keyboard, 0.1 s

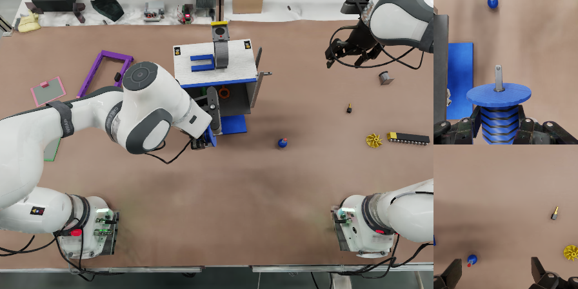R 410 603 497, 0 100 0, 100 0 1, 86. L -48 676 276, 25 97 2, 10 -1 -99, 45. Camera 935, -1 94 35, 100 1 0

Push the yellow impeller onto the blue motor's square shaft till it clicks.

L> x40
